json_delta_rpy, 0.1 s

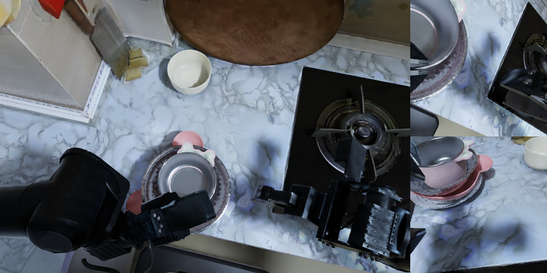R 274 -68 130, 10 62 -78, -13 -77 -63, 59. L 234 66 107, 40 -46 -79, -84 -52 -12, 7. Camera 167 33 782, 31 7 -95, 21 -98 0

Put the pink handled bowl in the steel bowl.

{"left": {"position": {"x": -0.2, "y": 0.1, "z": -0.9}, "grip": 0.00}}
